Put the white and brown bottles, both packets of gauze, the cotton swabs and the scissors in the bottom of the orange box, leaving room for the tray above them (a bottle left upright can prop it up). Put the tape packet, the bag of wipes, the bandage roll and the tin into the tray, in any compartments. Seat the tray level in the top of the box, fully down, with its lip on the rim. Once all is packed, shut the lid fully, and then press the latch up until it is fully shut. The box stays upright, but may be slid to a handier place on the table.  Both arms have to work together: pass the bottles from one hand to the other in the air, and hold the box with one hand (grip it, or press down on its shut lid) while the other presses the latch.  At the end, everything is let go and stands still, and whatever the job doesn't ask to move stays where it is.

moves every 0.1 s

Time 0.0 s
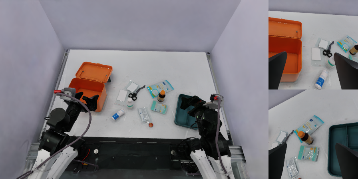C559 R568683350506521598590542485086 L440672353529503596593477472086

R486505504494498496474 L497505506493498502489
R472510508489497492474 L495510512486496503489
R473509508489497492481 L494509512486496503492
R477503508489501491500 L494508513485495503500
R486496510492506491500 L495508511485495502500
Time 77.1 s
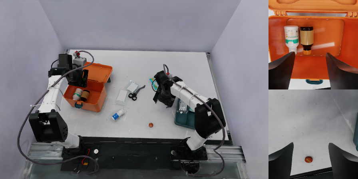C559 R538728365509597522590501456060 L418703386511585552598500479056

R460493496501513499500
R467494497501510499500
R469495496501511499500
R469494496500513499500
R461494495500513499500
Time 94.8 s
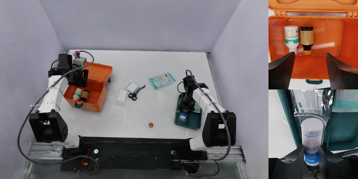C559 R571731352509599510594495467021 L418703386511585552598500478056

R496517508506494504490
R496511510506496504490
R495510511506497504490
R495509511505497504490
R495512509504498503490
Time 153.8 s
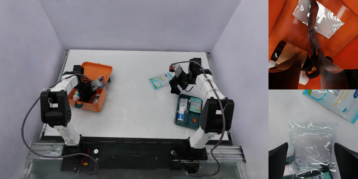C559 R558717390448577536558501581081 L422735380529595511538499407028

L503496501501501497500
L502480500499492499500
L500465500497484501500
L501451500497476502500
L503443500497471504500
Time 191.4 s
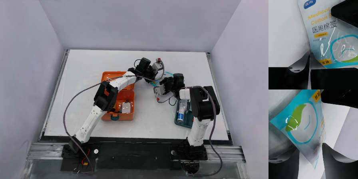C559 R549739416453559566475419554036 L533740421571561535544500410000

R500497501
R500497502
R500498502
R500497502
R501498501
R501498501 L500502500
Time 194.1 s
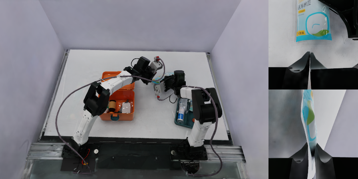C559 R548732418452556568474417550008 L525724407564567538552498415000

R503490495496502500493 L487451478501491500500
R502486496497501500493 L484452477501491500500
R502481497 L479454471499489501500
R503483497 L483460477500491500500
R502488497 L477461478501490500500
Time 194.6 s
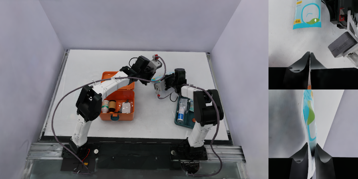C559 R548727417452557567474418552007 L521710398561567542559498419000

R502495496 L470467478500490501500
R502498496 L461470474499488502500
R502497497 L470472481500490501500
R502496498 L467474484501490500500
R502495498 L462480487502490500500
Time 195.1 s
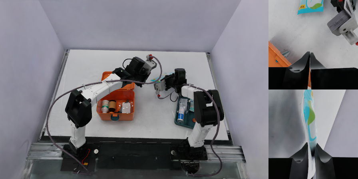C559 R548728416452558566474419553007 L512704391556569546565498424000

R501494499 L453488484500489501500
R501496500 L463485490502491500500
R496485497500503500493 L461480495503490498500
R492475494499505500493 L458481495503489498500
R489462491499507500493 L451486490502488499500
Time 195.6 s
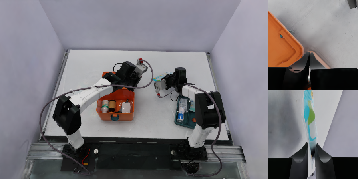C559 R548722415455558567476419554007 L497704384550572548571498430000

R487468492499505500493 L462484495503490499500
R488472490498506500493 L462483494504490499500
R490479488495507499493 L460485493503490499500
R489477486494508499493 L451491488502489500500
R490480489496506499493 L461488493502490499500
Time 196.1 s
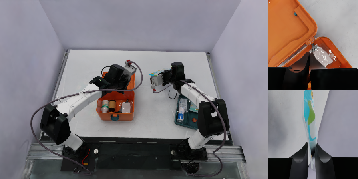C559 R543707413459558571480419555007 L483703380546571553577499436000

R489477488497507500493 L461487492503490500500
R489480486496508499493 L460490490502490500500
R484477483495509499493 L451495486501489501500
R487481487496507499493 L459493490501490501500
R485484484497508500493 L460492490502491501500
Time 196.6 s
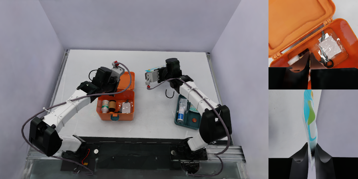C559 R537695408463558573485419557007 L470700376541570559583499444000

R483490480497509499493 L459494488501491501500
R475491475496510499493 L451498484500490501500
R480492481497508499493 L461496487500492501500
R481493482499510500493 L463495487501493501500
R482498481499511500493 L463497485501494501500
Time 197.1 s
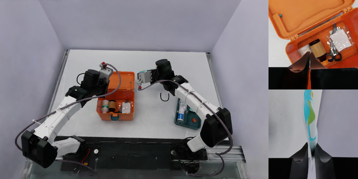C559 R527690401468560574490421560007 L456699373534569564588500453000

R475502476499512499493 L455500481500493501500
R477501481500508500493 L464498484500495501500
R479501482501510500493 L467496484501496501500
R481504483501511500493 L466499483500497501500
R474504478501512499493 L458502480499495501500
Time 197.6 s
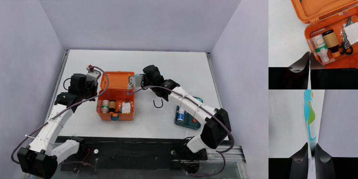C559 R518689393473560576494421561007 L443698369528568568592501461000

R476506483500509499493 L467500483499496500500
R477509484500510499493 L470499483500497500500
R479515485499512498493 L470501482500498500500
R473515479500512497493 L460503479500496500500
R476514483500509497493 L471501483
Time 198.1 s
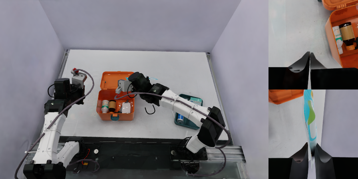C559 R505688383477558578501420560007 L424698364519567572596501473000

R478514482500510498493 L474500483500499499500
R480513483501512498493 L474501482500500499500
R472512478501512498493 L465501480500497498500
R476513481501509497493 L474500483
R478515481501509496493 L493501488500504499500
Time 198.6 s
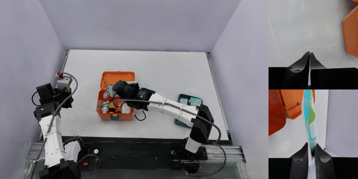C559 R493688375481558579507420560007 L410697359513566574598501482000

R481514481501511496493 L506500493500507499500
R474512477502512496493 L508500495500506499500
R467514471503511496493 L507500496500504499500
R470516470503512495493 L506499496
R476516474503512495493 L505499496
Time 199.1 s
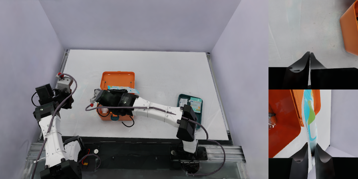C559 R479689365487557581514420558007 L412698358516566574598501478000

R487515482503511494493 L504499497
R492514486503510494493 L503500498
R495513488504509493493
R492511488504508494493
R492513488504506493493
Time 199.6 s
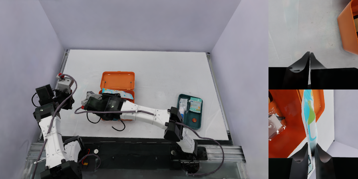C559 R472689360492556582521420557007 L413698358518566573597500476000

R494514489504505492493
R497513492504505492493
R497512494504504492493
R497512494504504492493
R497512494504503492493
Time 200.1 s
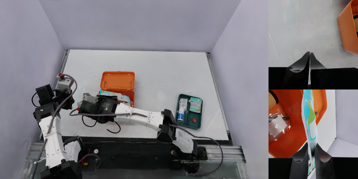C559 R469689357495556583523420556007 L413698358518566573597500476000

R496513494504503492493
R499513496504502492493
R500513498504502492493
R502512499504502491493
R502511500504501492493
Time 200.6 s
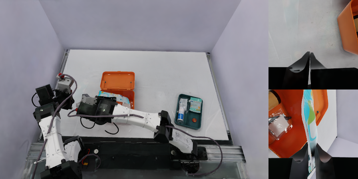C559 R468689355496556582524421556007 L413698358518566573597500476000

R501511500505501492493
R501512500504501492493
R501513500504500492493
R501513500502500493493
R501507501501500496493
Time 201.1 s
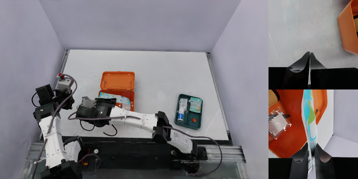C559 R468693355501554584519417553007 L413698358518566573597500476000

hold
R500497501
R500497501
R500498500
R500498500
R500498500
R500498500
R500498500
R500498501
R500498500
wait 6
R502508503493498498493
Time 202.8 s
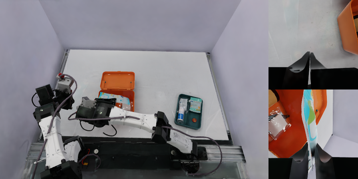C559 R468693355501554584519417552007 L413698358518566573597500476000

R503518506486495495493
R504527508480492493493
R504531509477490492493
R503536509476492496493
R500540507476493500493
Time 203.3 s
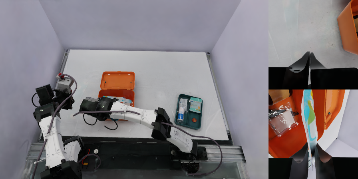C559 R471703359502570572508429570007 L413698358518566573597500476000

R497538503479494502493
R495534501481495504493
R493524499486496505493
R493519498490497505493
R494511497494497504521
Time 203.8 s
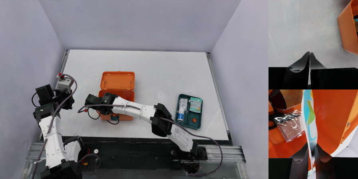C559 R472716361500581559507442581008 L412698358518565573597500476000

R494504496496498504521
R495498497497498504519
R496496497497499504500
R497496497498499503500
R498497498498499503500
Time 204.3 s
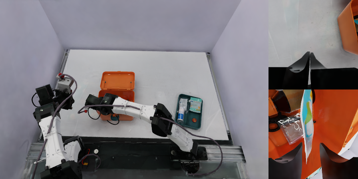C559 R471717361498582557507443582027 L412698358518565573597500476000

R499497498
R500491494
R500485489
R501480486
R502475482
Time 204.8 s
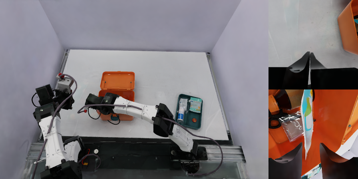C559 R471713359496583556506444583027 L412698358518566573597500477000

R505467479496502504500
R511463478493503508500
R524469487489505513500
R534477496486506516500
R542491504484507517500
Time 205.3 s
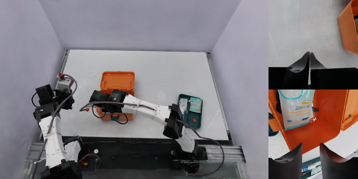C559 R478701353487586548513453587027 L412698358518566573597500477000

R540501513484508518500
R524509511487505515500
R519511509487503515500
R517510508487501515500
R516509507488500513500
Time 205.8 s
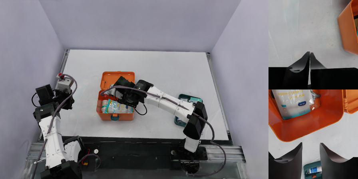C559 R495702358475590536529471591027 L412698358518566573597500477000

R521505510488500514500
R518503510489500514500
R519506507488499512500
R508506503491498509500
R505506503492497508500
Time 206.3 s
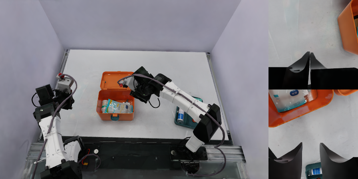C559 R506701362464589529537485592027 L412698358518566573597500477000

R504507502492497506500
R506507502492497506500
R506506503493498505500
R506506501493498504500
R504506499494498504500
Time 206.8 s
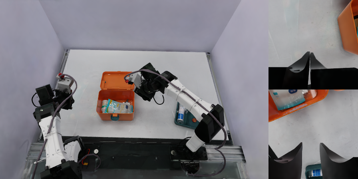C559 R510701364459588524538493592027 L412698358518566573597500477000

R504507499494498504500
R505507498494498503500
R503506499494498503500
R501506500495499502500
R499507498495498501500
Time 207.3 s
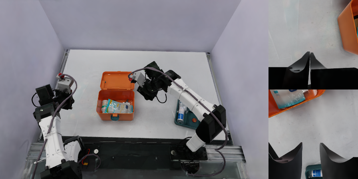C559 R512701365456587522539497592027 L412698358518566573597500477000

R498507496496498501500
R497507496496498500500
R498507497496498500500
R497507497496498500500
R498507498496499500500
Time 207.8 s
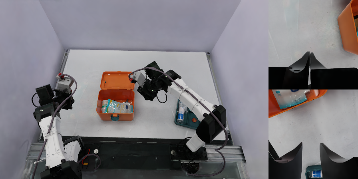C559 R512701364454586520537498593027 L412698358518566573597500477000

R498507498497499499500
R499507499
R500507500
R500505500
R500502501
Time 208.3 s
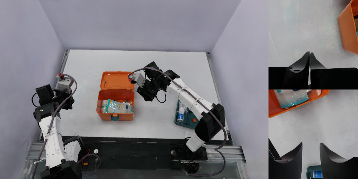C559 R512703364455587518537500593027 L412698358518566573597500477000

hold
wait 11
R514502498499508499500
R528506495498516497500
R541510492497523495500
R549511489497527494500
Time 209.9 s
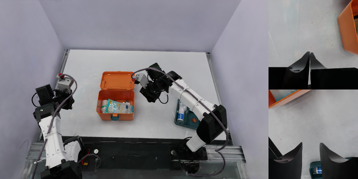C559 R518706363460590520547501588027 L412698358518566573597500477000

R549508489498529495500
R549509489499530496500
R549511489499531496500
R549512489500531496500
R547511491501531497500
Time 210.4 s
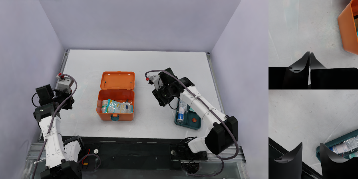C559 R535709359472592528571500571027 L412698358518566573597500477000

R547512492502531497500
R546513492504531498500
R546513492505531498500
R546513492506530499500
R546512494507530499500
